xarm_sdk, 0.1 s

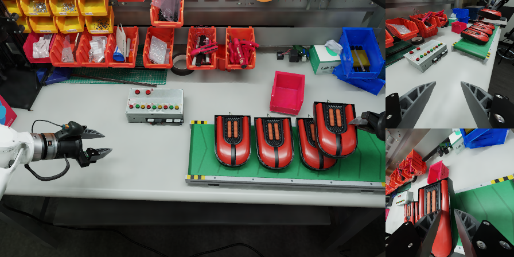R 511 -454 171, 55 40 -73, -13 -83 -55, 25. L 514 272 123, 39 -69 -61, -87 -49 0, 49. Camera -9 -12 965, 56 2 -83, -2 -100 -4
right.set_servo_cartesian([511.5, -453.5, 170.8, -143.3, -23.9, -25.5])
right.set_gripper_position(262)
left.set_servo_cartesian([513.9, 272.0, 123.4, -179.7, -52.3, -61.2])
left.set_gripper_position(518)

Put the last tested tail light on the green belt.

right.set_servo_cartesian([511.7, -489.9, 175.1, -142.8, -24.4, -27.1])
right.set_gripper_position(134)
left.set_servo_cartesian([514.0, 272.1, 123.3, -179.7, -52.3, -61.1])
left.set_gripper_position(525)
